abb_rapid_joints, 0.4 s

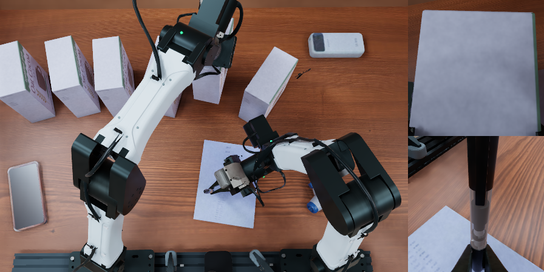R joints 26 110 43 -19 -64 -91, 178 5 41, -36 82 -44, 89 44 9, 10. L joints -31 120 117 -54 -8 -13, 474 7 218, 54 -15 -83, -24 -97 1, 61. Camera 33 26 911, 31 0 -95, -1 -100 -1
T_ROB_R: MoveAbsJ [26.4,110.0,42.8,-18.8,-64.0,-91.4], vmax, fine, tool0;
T_ROB_R: g_MoveTo 10.0;
T_ROB_L: MoveAbsJ [-30.7,120.3,117.2,-54.1,-8.2,-13.3], vmax, fine, tool0;
T_ROB_L: g_MoveTo 61.0;

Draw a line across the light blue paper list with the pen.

T_ROB_R: MoveAbsJ [15.0,100.3,27.2,-14.9,-57.9,-91.1], vmax, fine, tool0;
T_ROB_R: g_MoveTo 0.0;
T_ROB_L: g_MoveTo 19.6;
